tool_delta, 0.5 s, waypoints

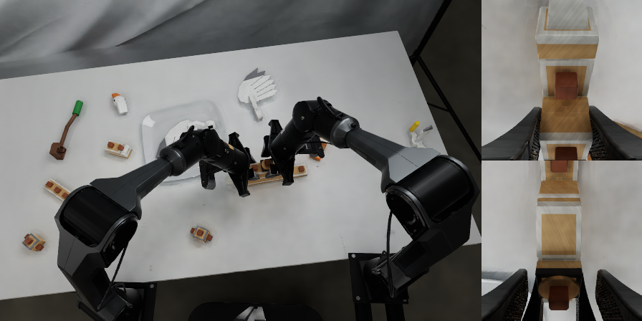R 30 742 309, -37 92 -8, 16 -2 -99, 51. L -11 773 305, 47 88 7, -16 1 99, 31. Camera 840, -5 92 40, 100 6 0

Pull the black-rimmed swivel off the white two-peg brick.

R497497498502499500449 L507495506502502500469
